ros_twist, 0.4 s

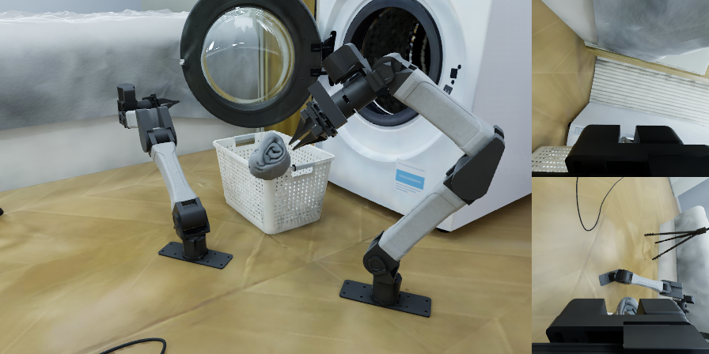R 0 -27 346, -29 74 -61, 21 67 71, 12. L 468 583 300, 90 -42 3, 7 22 97, 0. Camera -857 -304 629, 86 35 -37, 37 -93 -1

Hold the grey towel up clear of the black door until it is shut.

right_twist: {linear: {x: 0.023, y: -0.020, z: -0.031}, angular: {x: -0.34, y: 0.56, z: -0.90}}
right_gripper: {position: 0.024}
left_twist: {linear: {x: -0.043, y: 0.010, z: 0.033}, angular: {x: -0.15, y: 0.56, z: 0.96}}
left_gripper: {position: 0.000}
